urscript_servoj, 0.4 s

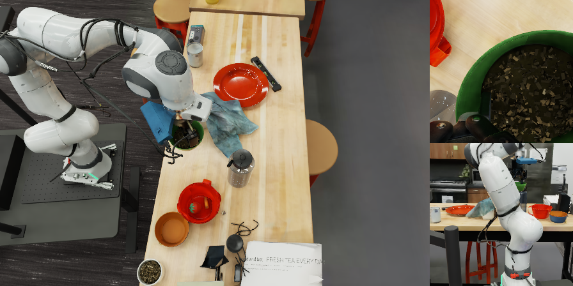R joints -73 -27 49 -112 20 94 -53, 466 -101 235, 1 -1 -100, -40 92 -1, 74. Camera 527 -544 1040, 3 45 -89, 100 -8 0
servoj([-1.2811, -0.4750, 0.8490, -1.9618, 0.3549, 1.6470, -0.9328])
rq_move(41)

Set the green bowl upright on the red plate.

servoj([-1.2795, -0.4607, 0.9489, -1.8996, 0.3801, 1.6289, -0.7740])
rq_move(1)
